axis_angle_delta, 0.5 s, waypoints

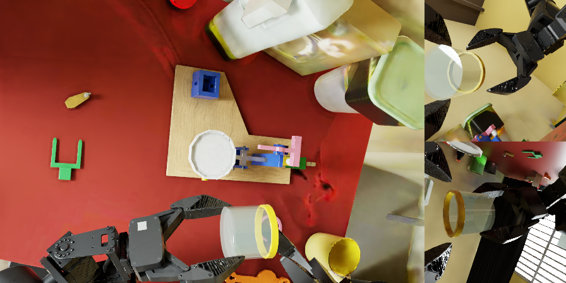R 335 -35 230, 41 90 13, -36 3 93, 92. L 332 16 231, 44 -83 34, 76 14 -64, 80. Camera 366 336 868, 12 -35 -93, 28 -89 37

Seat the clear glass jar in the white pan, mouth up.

right position: 1.2 2.0 0.7; rotation: 0.21 -0.95 -0.23 0.7; gripper: 9.2
left position: 0.0 0.0 0.0; gripper: 3.8
